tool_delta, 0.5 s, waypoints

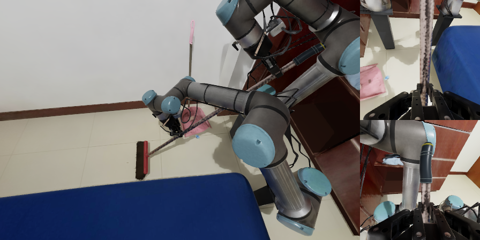R 368 415 482, 75 64 -18, -10 -16 -98, 21. L 4 845 451, 48 85 -19, -10 -16 -98, 21. Camera 1266, 0 84 54, 100 0 0

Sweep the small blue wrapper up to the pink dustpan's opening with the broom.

R300459550509473489479 L300516484505472487479
